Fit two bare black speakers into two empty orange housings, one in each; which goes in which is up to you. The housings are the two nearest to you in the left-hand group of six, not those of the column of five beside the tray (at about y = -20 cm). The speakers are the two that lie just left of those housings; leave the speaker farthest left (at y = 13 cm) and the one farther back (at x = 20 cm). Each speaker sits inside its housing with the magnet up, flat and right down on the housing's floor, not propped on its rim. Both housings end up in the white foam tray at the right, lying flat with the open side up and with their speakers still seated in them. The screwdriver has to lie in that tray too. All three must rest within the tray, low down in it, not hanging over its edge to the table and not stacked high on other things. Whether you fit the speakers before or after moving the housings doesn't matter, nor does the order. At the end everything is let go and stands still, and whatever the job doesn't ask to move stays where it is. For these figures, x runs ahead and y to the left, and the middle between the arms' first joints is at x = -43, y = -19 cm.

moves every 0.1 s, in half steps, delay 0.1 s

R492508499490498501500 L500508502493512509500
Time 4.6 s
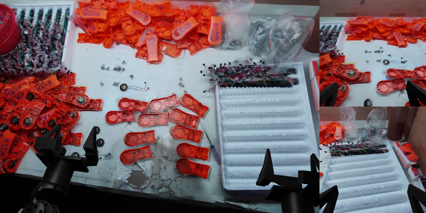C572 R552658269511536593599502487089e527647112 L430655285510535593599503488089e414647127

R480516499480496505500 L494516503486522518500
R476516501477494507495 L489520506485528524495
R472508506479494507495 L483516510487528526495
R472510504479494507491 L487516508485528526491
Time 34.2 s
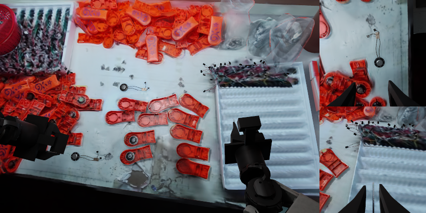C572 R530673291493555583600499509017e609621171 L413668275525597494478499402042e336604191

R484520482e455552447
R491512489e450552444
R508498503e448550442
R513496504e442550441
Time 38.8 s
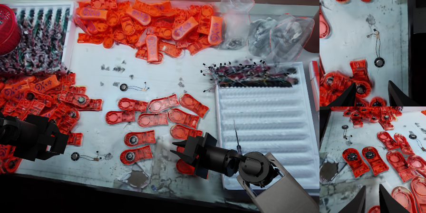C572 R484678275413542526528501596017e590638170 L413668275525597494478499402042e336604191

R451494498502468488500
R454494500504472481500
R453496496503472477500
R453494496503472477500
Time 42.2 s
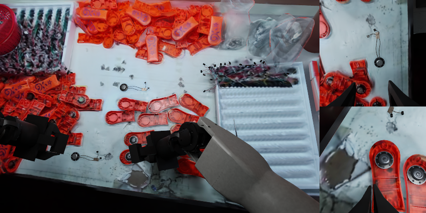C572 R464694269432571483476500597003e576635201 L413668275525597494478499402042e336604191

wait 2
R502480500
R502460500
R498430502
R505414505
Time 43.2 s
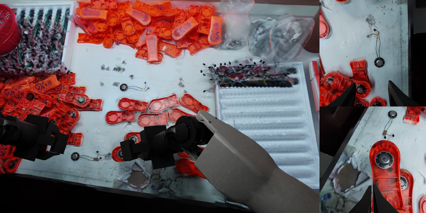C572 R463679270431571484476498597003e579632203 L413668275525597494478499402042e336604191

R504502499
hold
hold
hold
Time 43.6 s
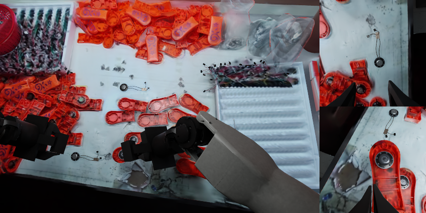C572 R463680269431571484476499597003e580633201 L413668275525597494478499402042e336604191

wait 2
R517500506500514500500
R532500510500530500500
R545502508498538500500
R549508502498536500500
R544506500498536500500
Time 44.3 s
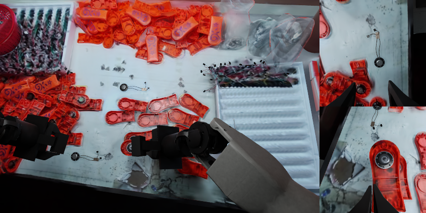C572 R470679272429571498496499600003e583634195 L413668275525597494478499402042e336604191

R543504503498536500500
R541504503498538500500
R541504503498538500500
R540504499498536500500
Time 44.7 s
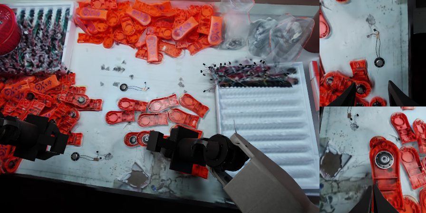C572 R479679275432571517524499597003e587636183 L413668275525597494478499402042e336604191

R538506499498536500500
R538506501498536500500
R538504501498536500500
R536502501500536502500
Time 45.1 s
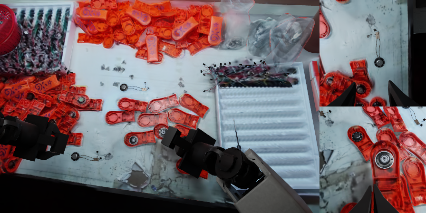C572 R488679277439571535549499587003e586639172 L413668275525597494478499402042e336604191

R534502502500536502500
R528504498498536502500
R526502501498536502500e470520451
R535500504499534504500e477514459
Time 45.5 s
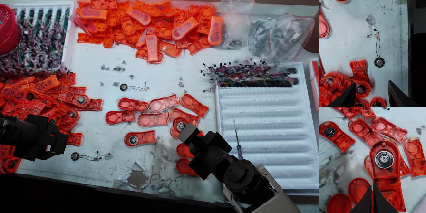C572 R499680280453571552573498568003e582643159 L413668275525597494478499402042e336604191

R543500507498528502500
R561498516500530500500
R562498514500528502500
R550498512500524502500
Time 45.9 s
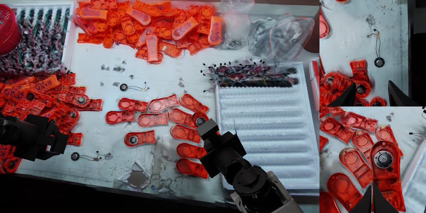C572 R511679283465571561586498552003e579645153 L413668275525597494478499402042e336604191

R551504507498524502500e496500482
R556500513500526502500e498500486
R558498515500522500500
R565498520502526500500
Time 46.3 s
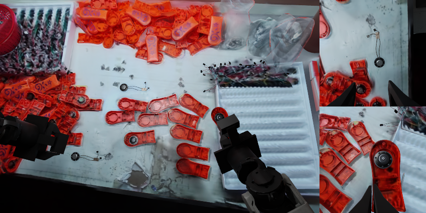C572 R521679285473571565592499538003e577646149 L413668275525597494478499402042e336604191

R563502516500528502500
R550506510498524502500e491504493
R533528506498526502500e483506494
R533544508500530500500
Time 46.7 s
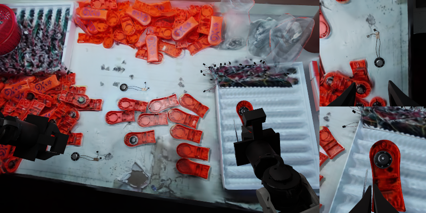C572 R533680288486571569598500520003e573647147 L413668275525597494478499402042e336604191

R521544505500520500500
R494536499498506502500
R490520499e515494504
R500508502e525492507
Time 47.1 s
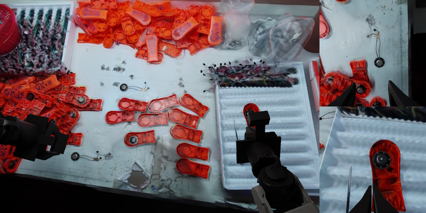C572 R536687288494571570600500509003e569649146 L413668275525597494478499402042e336604191

R506500503502500500514
R509498505502500500514
R502500502502500500510
hold
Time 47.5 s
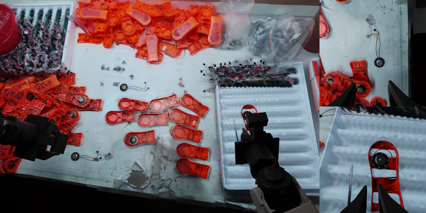C572 R536688288494571570600500510015e572648147 L413668275525597494478499402042e336604191

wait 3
R500498500
hold
R500484500
R500470500e521492509
R500448502e530488512
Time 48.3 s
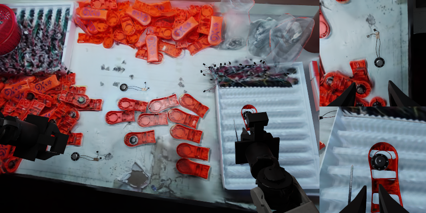C572 R536687288493571571600500509015e573648147 L413668275525597494478499402042e336604191

R504432503
R501452504
R496480502
hold
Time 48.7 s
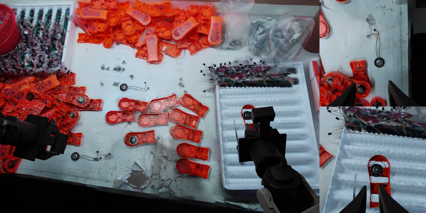C572 R537676289494570572600499509015e576646148 L413668275525597494478499402042e336604191

hold
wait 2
R484502498506488503506
R468500500515476508506
R467500498521470507510
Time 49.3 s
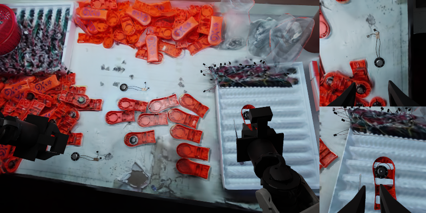C572 R531677288484566573598504518021e580644148 L413668275525597494478499402042e336604191

R482500500523472503507e569462503
R478500501521472505510e559466506
R474498501521470505507
R474496503523472505510
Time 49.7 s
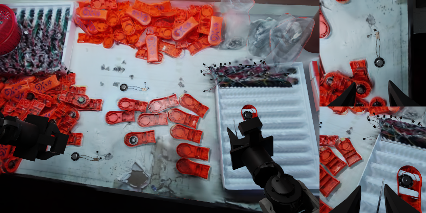C572 R525677288465553577592504538033e590639149 L413668275525597494478499402042e336604191

R468498500521470507507
R470498500521470507509
R472498502523472507506
R470496502521472505509
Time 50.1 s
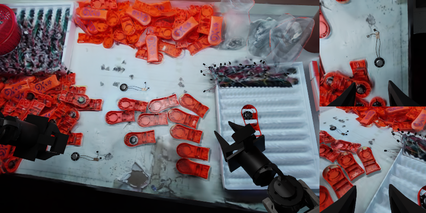C572 R517677288445538575581503558044e594636151 L413668275525597494478499402042e336604191

R466500500517472506506
R454496502510468503500
R444496503506466499500
R436492506504464499500
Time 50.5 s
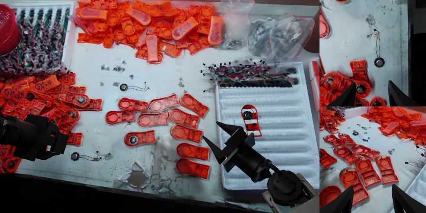C572 R510678286431532565568501573049e594636156 L413668275525597494478499402042e336604191

R432488507504464499500
R428488507502464500500
R428490505502464502500
R428490507504464501500
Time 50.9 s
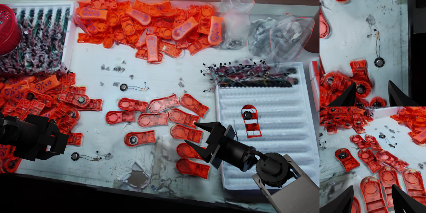C572 R496678285416532544547501588049e592637167 L413668275525597494478499402042e336604191

R428492507504464499500
R428492505502464500500
R430490507504466499500
R439494508502472486500
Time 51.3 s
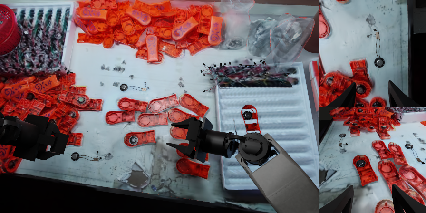C572 R481678284407532518519501598049e585638182 L413668275525597494478499402042e336604191

R444496507503478473500
R448492505502480469500
R448490507502480469500
R448494505502478469500
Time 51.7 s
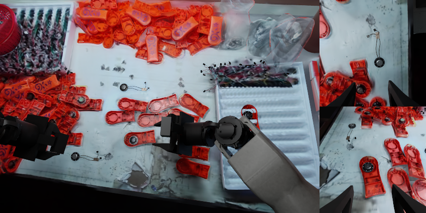C572 R472680284413549506507499600049e581636192 L413668275525597494478499402042e336604191

R450496504502480471500
R469494508504488481500
R481504507502488482500
R490520503501486478500
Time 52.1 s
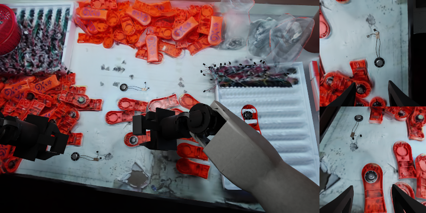C572 R464680284422563497495499600049e576633203 L413668275525597494478499402042e336604191

R492526501499488480500
R491510507501494492500
R493506505
R496512502
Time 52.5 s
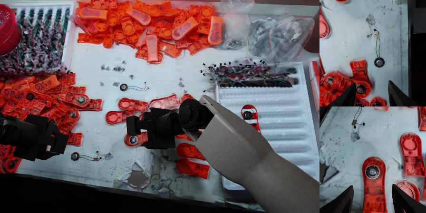C572 R464684284430571492489500599049e574631208 L413668275525597494478499402042e336604191

R500518500
R498516498
R496514497
R496510497
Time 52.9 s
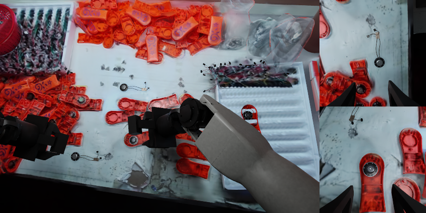C572 R464687285430571492489500599049e574632209 L413668275525597494478499402042e336604191

R496504497
R496500499
R496500499
R496500499
R496500499
R496500499
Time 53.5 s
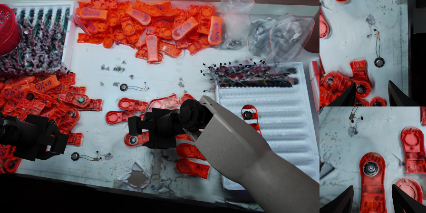C572 R464688285430571492489500599049e573632208 L413668275525597494478499402042e336604191

hold
hold
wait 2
R500512498
R500524498500498500500
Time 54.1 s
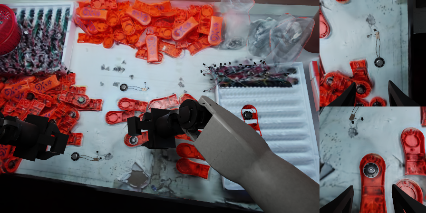C572 R464688285430571492488500599049e573632208 L413668275525597494478499402042e336604191

R501532496
R500530498
R500520500
R500514502
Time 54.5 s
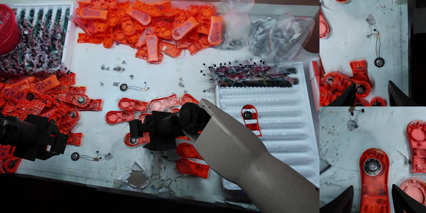C572 R464694284430571491487500599049e572633208 L413668275525597494478499402042e336604191

R500506500500500500495
R500504500500500500495
R500502502500500500490
R500502502500500500490
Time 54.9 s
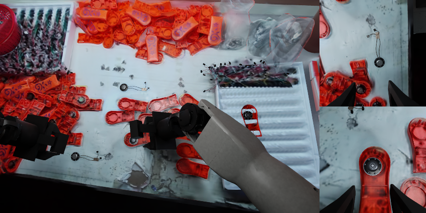C572 R464694284430571491487500599043e571633208 L413668275525597494478499402042e336604191

R500504502500500500490
R502502502500500498490
R502502502500502498495
R502502502500500500495
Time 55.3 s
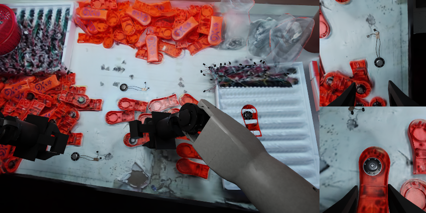C572 R463694284430571490487500599037e571633208 L413668275525597494478499402042e336604191

R502482502500500500495
R502462502500500500505
R502430500
R502408500
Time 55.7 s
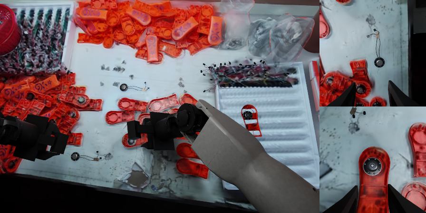C572 R462690282431571490486501599038e572632209 L413668275525597494478499402042e336604191

R505432507
R505470509
R504496501
R501502494
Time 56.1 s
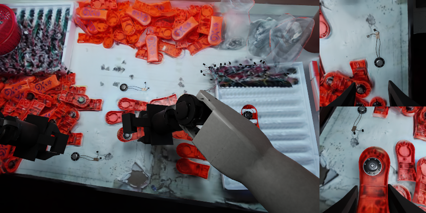C572 R462680285430571492487498599037e574630210 L413668275525597494478499402042e336604191

R501498496
R502496498
R502496498
hold
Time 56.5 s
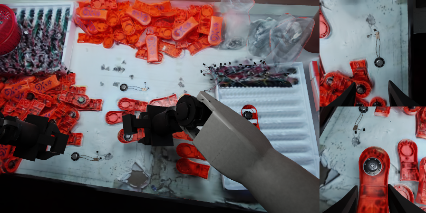C572 R463681284430571491487499599038e574630210 L413668275525597494478499402042e336604191

hold
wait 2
R516498496500516500500
R535500491500532500500
R550506483500538500500
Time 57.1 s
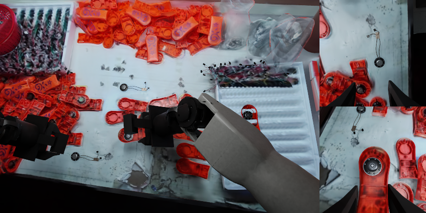C572 R464679284429570496494499600038e576631207 L413668275525597494478499402042e336604191

R555514477498538498500
R552512477498538498500
R546506478498538500500
R546506478498538500500
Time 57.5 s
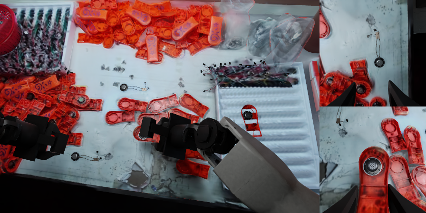C572 R476680283432571519526498597038e584635190 L413668275525597494478499402042e336604191

R547508476498538500500
R545508474498538500500
R545508476498538500500
R543508474496538501500
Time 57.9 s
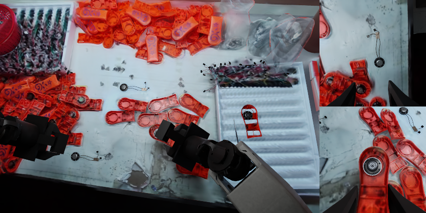C572 R485679281439570536549498587038e586639177 L413668275525597494478499402042e336604191

R541508475496538502500
R539508475498538502500
R539508475498538502500e480516426
R531506474496538502500e475516431
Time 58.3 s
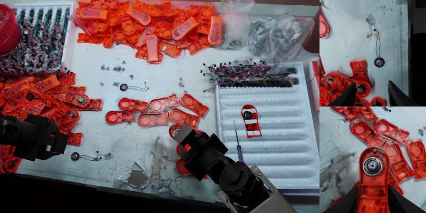C572 R497680278453570554574498567038e583643159 L413668275525597494478499402042e336604191

R537504477498536502500
R542500482500534502500
R541504477498530502500
R549506474496524502500e502494449
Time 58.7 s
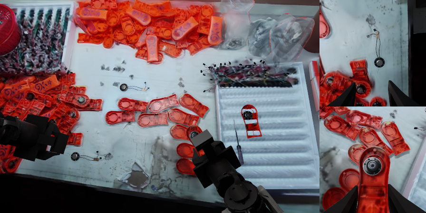C572 R507680275468570563588498547038e579645147 L413668275525597494478499402042e336604191

R559504474498520502500e523484457
R568502477500516500500
R581498486501518496500
R570502477500516500500
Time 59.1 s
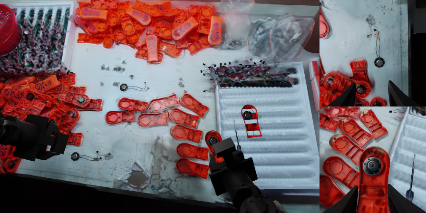C572 R518680272475570566593499536038e580643139 L413668275525597494478499402042e336604191

R567506471498516500500e531474460
R546508478498512500500e533476478
R552504483500512498500
R565496488502516498500
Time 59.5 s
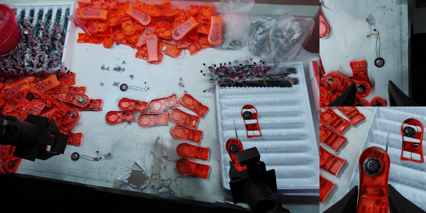C572 R529681267481571567596500527038e585639132 L413668275525597494478499402042e336604191

R574498480502518498500
R542508479498510500500e525478479
R530530482498512500500e512488484
R537546491500518500500
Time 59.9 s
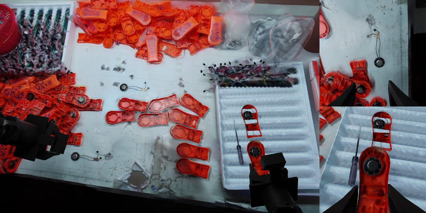C572 R540681264488571570599500517038e587636126 L413668275525597494478499402042e336604191

R530546496500516498500
R507542491498506500500
R496520499e504498503
R500508502e509496507
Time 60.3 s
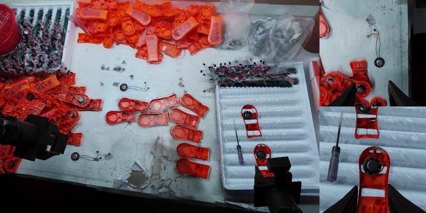C572 R544688263493571570600500509038e587636125 L413668275525597494478499402042e336604191

R500506502500500498516
R504504501500500498516
R502502502500500498511
hold
